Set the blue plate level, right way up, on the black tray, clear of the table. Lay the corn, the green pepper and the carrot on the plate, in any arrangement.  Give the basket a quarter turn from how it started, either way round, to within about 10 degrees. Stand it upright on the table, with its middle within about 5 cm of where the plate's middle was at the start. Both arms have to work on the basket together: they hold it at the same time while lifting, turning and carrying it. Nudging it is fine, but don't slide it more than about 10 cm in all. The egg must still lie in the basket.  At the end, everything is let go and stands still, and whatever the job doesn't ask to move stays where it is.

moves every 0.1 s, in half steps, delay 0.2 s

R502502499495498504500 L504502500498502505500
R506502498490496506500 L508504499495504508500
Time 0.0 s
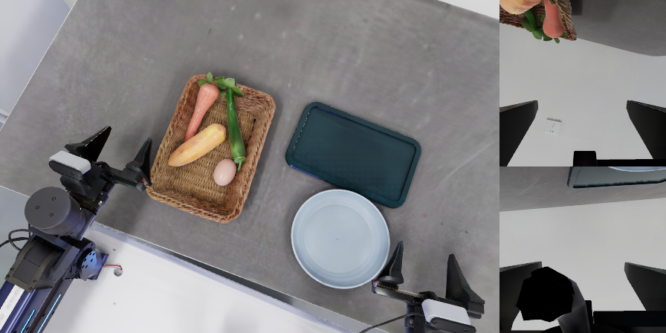C576 R576658255522517596403490524088 L446658305537519591408523532087

R507504495483494511493 L515502501489506517500
R506508493478492515493 L520500501486508525500
R506512493472490517492 L524502501484510530500
R508512493471488520495 L524506501482510532500
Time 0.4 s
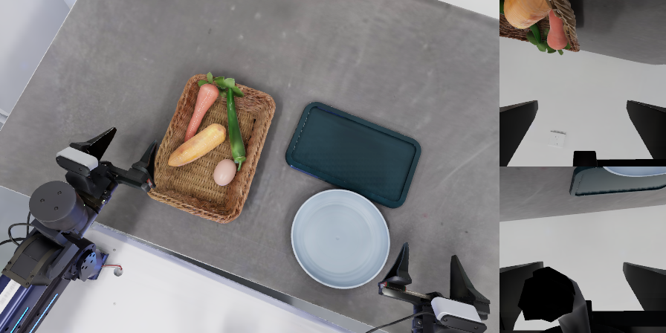C576 R578659254520526595404487524083 L449660305539529588408519534087

R508510493471486520493 L524510501481510533494
R505510492471486520495 L524510501481510533494
R505512492471486520492 L524512501481510533495
R506512489471488520494 L524512501481510533500
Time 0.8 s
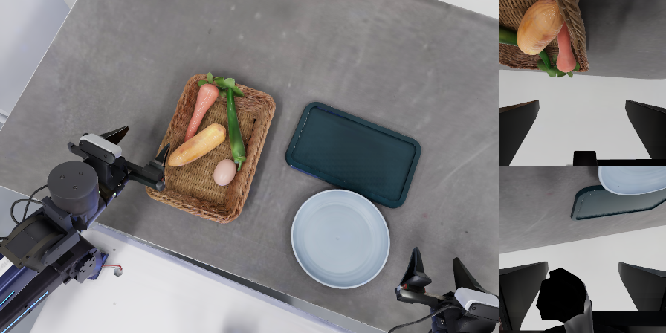C576 R580660253510546588405479522074 L454661304538548579409505540083

R506512489470488518492 L523512500481510533500
R506510489470488518495 L523512500481510533500
R506510489469488520493 L522512500479512534500
R506510487470488522495 L522514500479512534500
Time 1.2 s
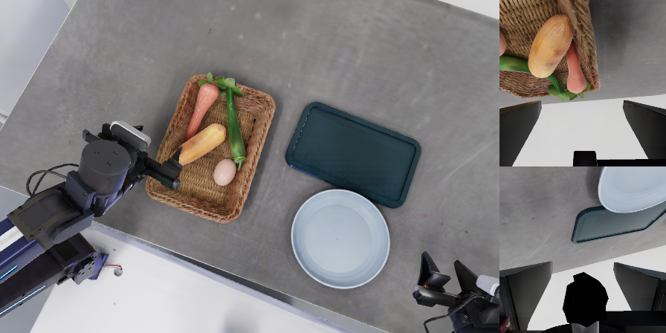C576 R583662251499563578407472521064 L460664304532565569412492547080

R506512487470488522492 L521514498479512534495
R506510487471488520494 L520514497479512536495
R506510487471488520492 L520514497479512536495
R507510485469490520495 L519516499479510534500
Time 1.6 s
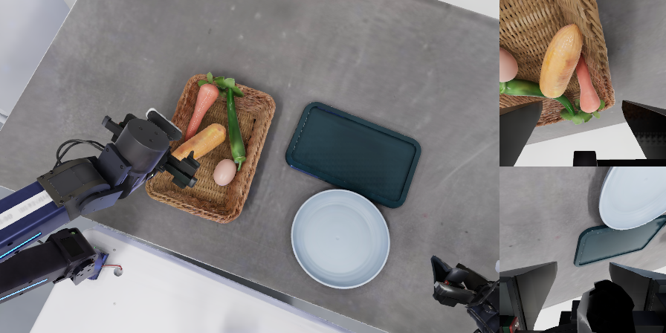C576 R586664250485576564409464522054 L465666304521580556419482556077

R507512485467490521493 L517518500479510534500
R506510483467490521495 L516518498478512536500
R506510483469490520492 L514516497479512534500
R504508483473492519495 L509516496482510531500
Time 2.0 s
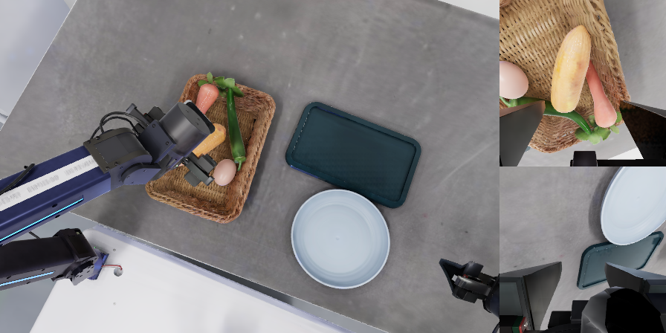C576 R588665248471584547413457524045 L470669304507590543429474565073

R501506485478494515500 L506514498486508525500
R499504487482496513495 L504512499487508522495
R500504489482496513495 L504510499488506520495
R500504489482494513500 L504512499488506520500
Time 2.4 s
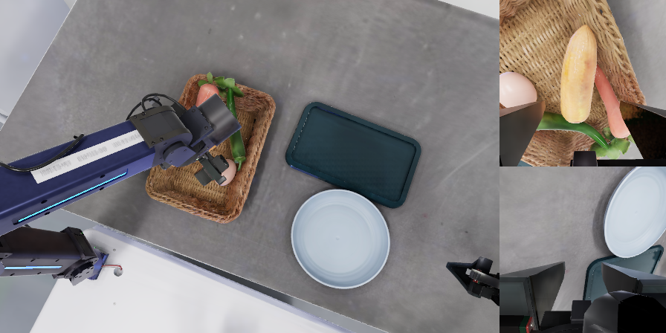C576 R591667247462587532416453526038 L474671304494594533437471572072

R496502491485496512500 L499510498491506516500
R496502491487496511500 L497508499492504514500
R498502490485496512500 L498508501492504514500
R496502491488496509500 L497508499494504511500
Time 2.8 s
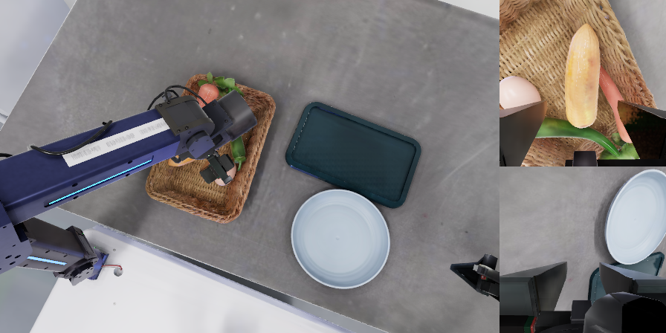C576 R592667246457587524418451529034 L475673304487595527442470576069

R493500492494498507500 L495504498497502508500
R492498495 L495502498
R492500497 L496504500
R492500497 L496504500
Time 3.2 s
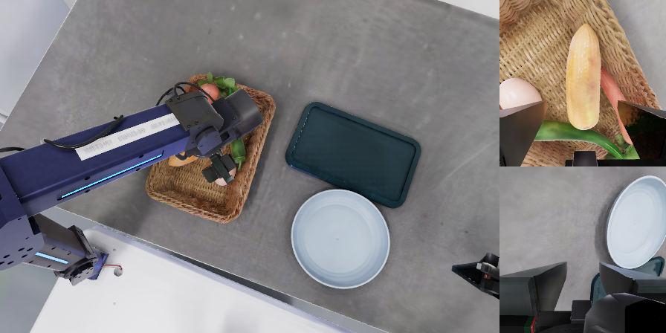C576 R592668245454587519418450529034 L476673304484595525444470578069

R492500497 L496502500
R495500498 L496502500
R496498500
hold
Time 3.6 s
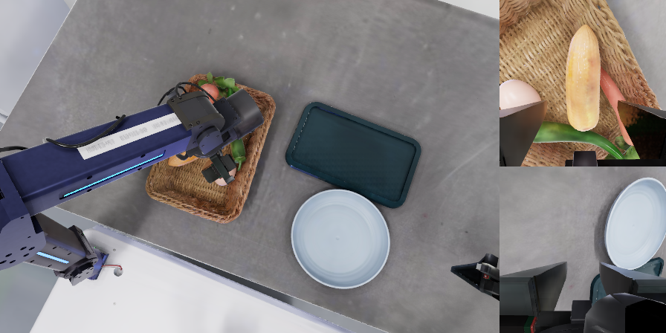C576 R592668245453586518419450530034 L476674304483595525445470578069

hold
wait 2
L497510503
L496520506
L495534510
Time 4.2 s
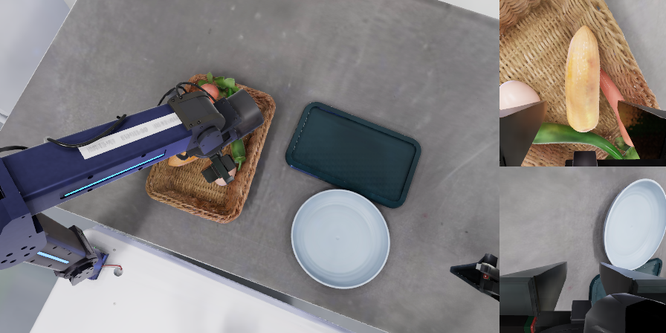C576 R591668245452586518419449530034 L475674304482595525445469578069

L496538512
L498532511
L500524511
L500522511
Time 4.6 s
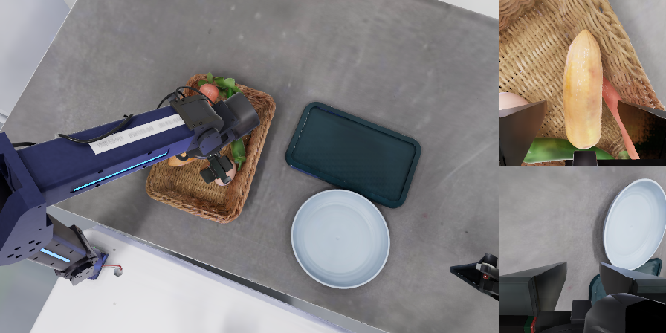C576 R591668245452586518419449530034 L474680305481595524445469578069

L499520509
L500516506
L500514506
L500510504
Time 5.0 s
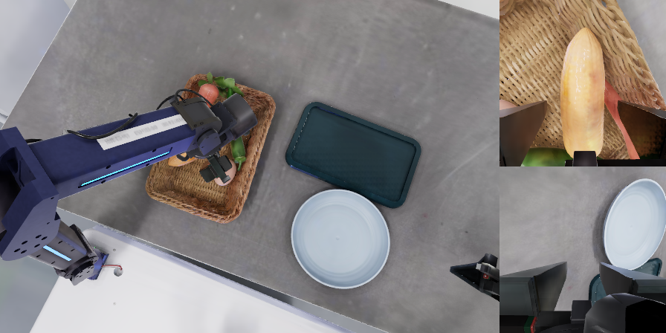C576 R591668245452586518419449530034 L473684307481595524445469578069

L500510504
L500514506
L500512506
L501506504501500497460
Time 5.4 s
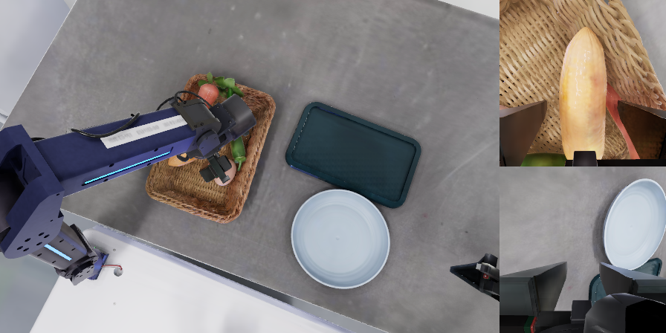C576 R591668245452586518419449530034 L473686307481595524445469578069

L501504502501500497460
L503502501499500498460
L503500501499500498460
L503500501499500498460
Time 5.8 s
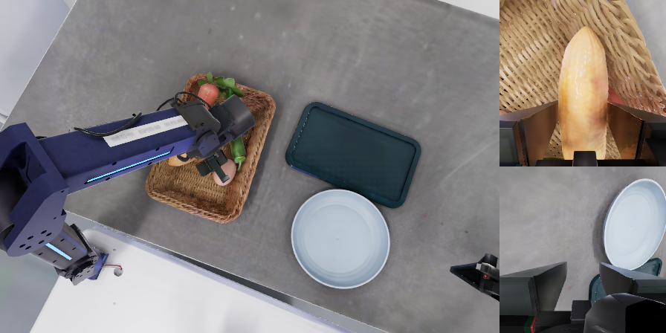C576 R591668245452586518419449530034 L472688308481595525445469578042

L503500501499500498460
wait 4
L505486496500500500505
L506472493
L503436490497496497500
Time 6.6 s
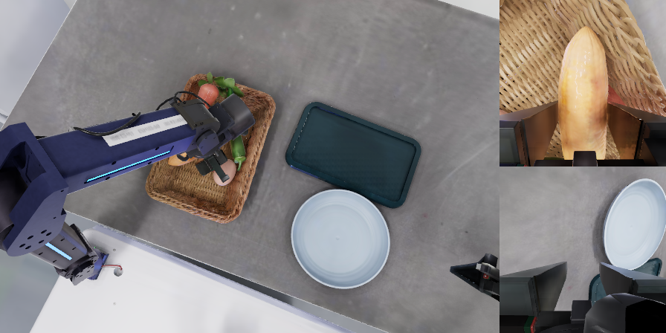C576 R591668245452586518419449530034 L473687308482595524445470578041

L500406489493490494500
L525404475489484489500
L546418459486480486500
L559458447485482489500
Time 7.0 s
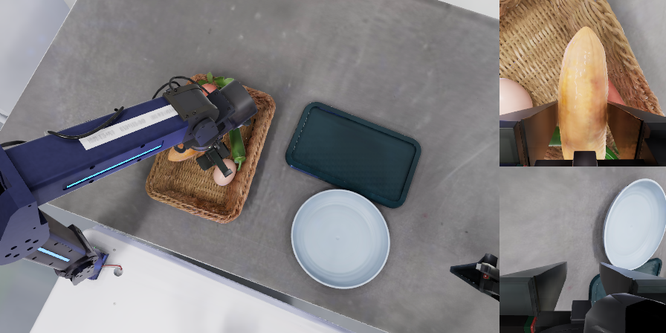C576 R591668245452586518419449530034 L476674307486596522442474577042

L557488448488482492500
L557502453490484495500
L539498468495488498500
L540498470494488496500
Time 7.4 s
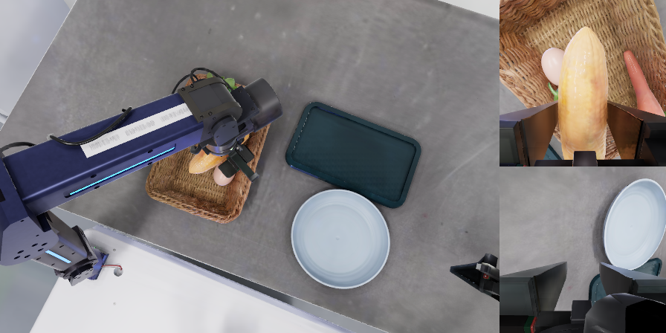C576 R591668245452586518419449530034 L488666299493599514433485573042

L549500466494488496500
L561502457493488494500
L539502468494490496500
L538500470496490495500
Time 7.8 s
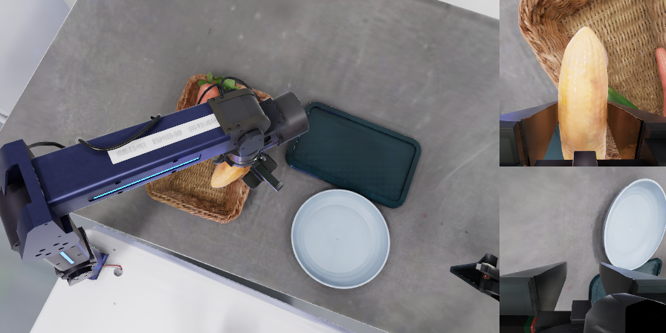C576 R591668245452586518419449530034 L498666293496599510428491569042

L550500468496488495500
L563502459493488494500
L540502470494490496500
L539500472495490498500
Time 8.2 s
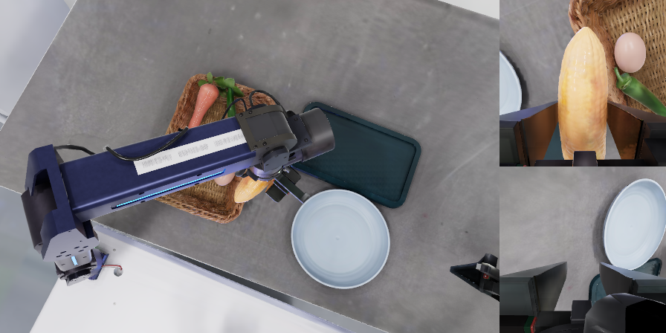C576 R591668245452586518419449530034 L508666287501600506424496565042

L552500467496488495500
L561504457493488494500
L540502470494490496500
L539502472495490498500
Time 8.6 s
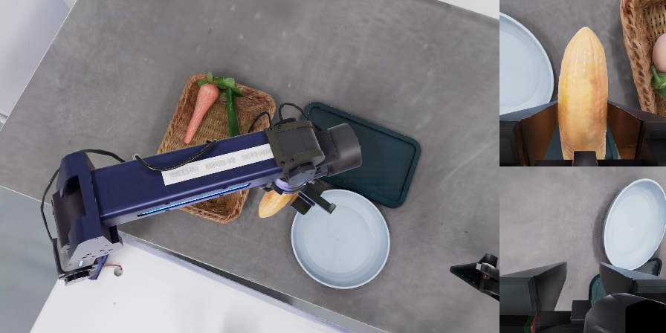C576 R591668245452586518419449530034 L519667280505600502421502561042

L551502470496488495500
L561504457493488494500
L542504469495490498500
L539504472497490497500
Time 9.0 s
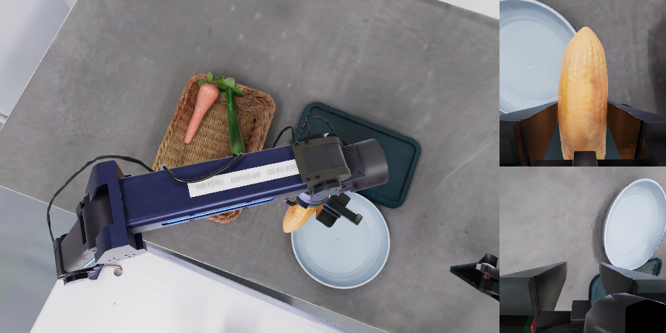C576 R591668245452586518419449530034 L529667274510600499418509556042

L548504469496488495500
L562506459493488494500
L542506469495492498500
L535514474495490498500
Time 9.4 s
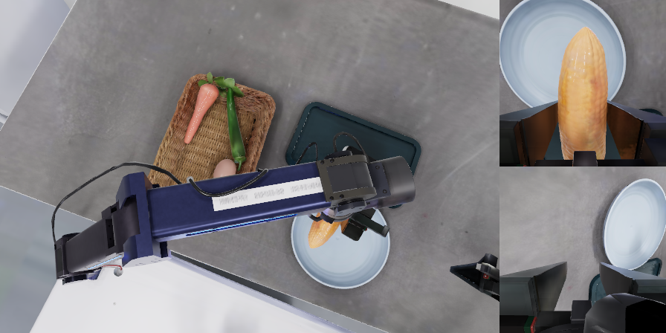C576 R591668245452586518419449530034 L540667268515599496415515551042

L544518470494486496500
L561524464493486492500
L542518469494490496500
L523538483494490496500
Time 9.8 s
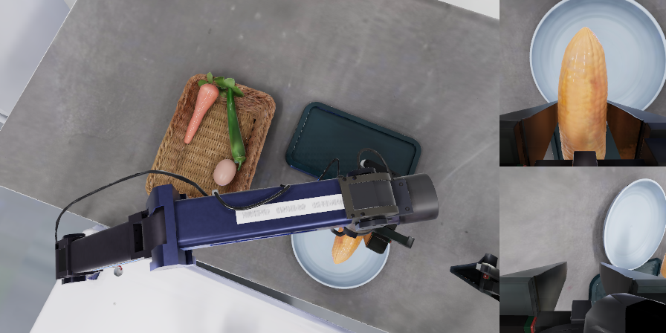C576 R591668245452586518419449530034 L549669262520598493413521545042

L516556492496488495500
L521560494496486491500
L521538494496490491500
L516526498498494490500
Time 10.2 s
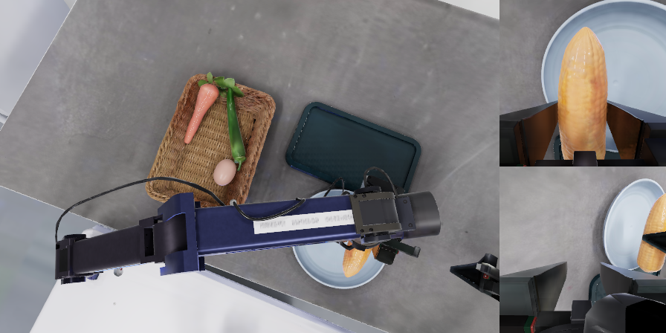C576 R591668245452586518419449530034 L554678258522597490411524538042

L508526499500496494500
L504526500
L504518500
L504516499501496497500
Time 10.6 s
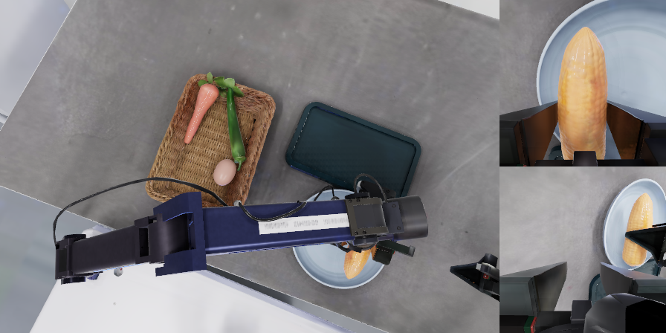C576 R591668245452586518419449530034 L555685257526596489411529535042

L502516499
L503514501
L503512501
L500516500
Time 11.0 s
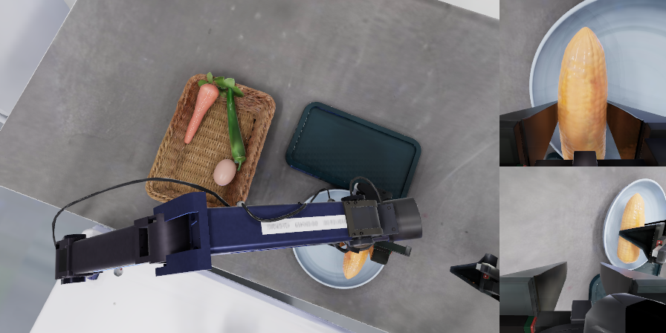C576 R591668245452586518419449530034 L556688257528595489411530534042

L498512501
L500506500
L498504501
L498504501
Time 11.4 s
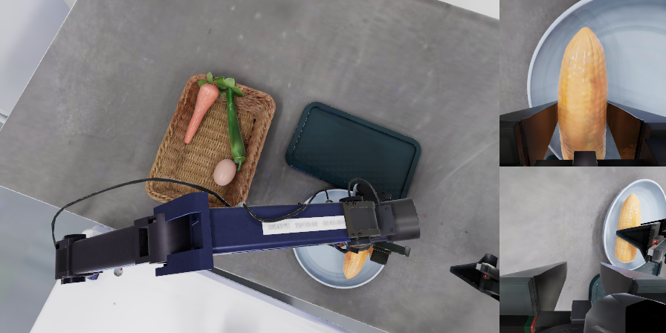C576 R591668245452586518419449530034 L556690257528595489411531534042

L498504501
L498504501
L498504501
L498504501
L499504503
L499504503
hold
L498502501498500501514
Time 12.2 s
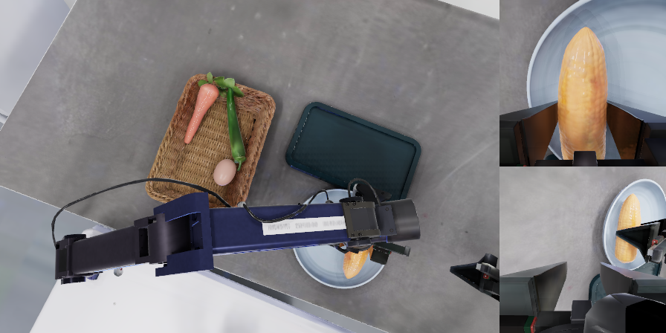C576 R591668245452586518419449530034 L556690257528595489411530533042

L498502501498500501514
L499502498498500501509
L499500498
hold
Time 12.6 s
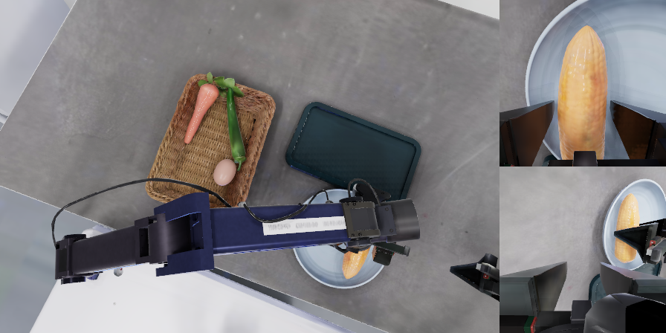C576 R591668245452586518419449530034 L556690257528595490411530533054

hold
hold
L496486501
L493474503
L488440507503498501500
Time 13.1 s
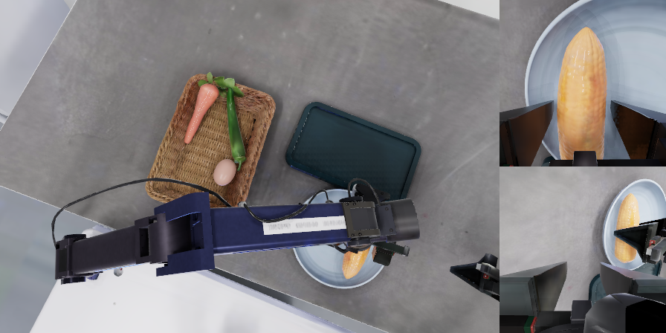C576 R591668245452586518419449530034 L556690257527595489410530533055

L487410511503496501500
L470402529501488504500
L453412544502482510500
L442448554502482512500
